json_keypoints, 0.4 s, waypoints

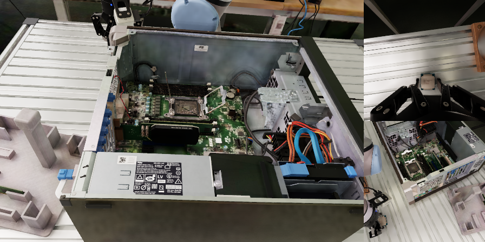R 85 -239 19, 0 0 -100, 13 99 0, 57. Camera 810 -105 492, -67 7 -73, 2 100 8
{"arm": {"points": [85.2, -239.3, 138.5, 80.6, -277.2, 18.5, 90.4, -201.2, 18.5]}}

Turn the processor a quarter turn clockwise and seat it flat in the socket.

{"arm": {"points": [85.6, -239.7, 133.9, 80.9, -277.5, 13.9, 90.7, -201.9, 13.9]}}
